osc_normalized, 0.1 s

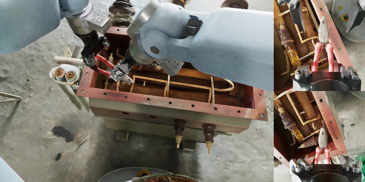R 438 99 807, 24 40 -89, -86 50 0, 85. L 476 165 750, -8 -12 -99, -86 50 1, 58. Camera 108 28 1380, 40 2 -92, 4 -100 0

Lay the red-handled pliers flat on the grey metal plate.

[-0.005, -0.023, 0.057, 0.004, -0.005, -0.003, -1.00, 0.026, 0.036, 0.016, 0.000, 0.000, 0.000, 0.69]
